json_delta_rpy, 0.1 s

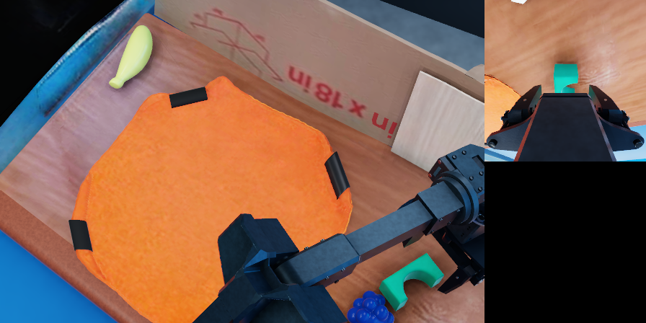R 378 -150 51, -33 12 -94, -34 -94 0, 56. Camera 20 -167 843, 37 28 -89, 60 -80 0

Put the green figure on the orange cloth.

{"arm": {"position": {"x": 0.1, "y": -0.1, "z": -0.5}}}
